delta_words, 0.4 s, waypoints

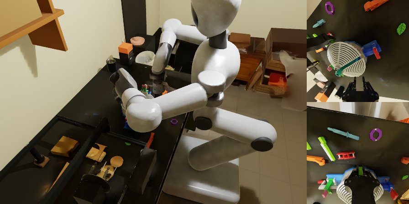R 23 917 905, 0 100 0, -24 0 -97, 14. L -182 840 885, -4 91 42, -68 28 -67, 24. Camera 976, 0 69 72, 100 0 0

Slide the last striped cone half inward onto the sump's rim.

R left 6 down 1 away 2 tipaway 0 close 14 L right 0 open 1
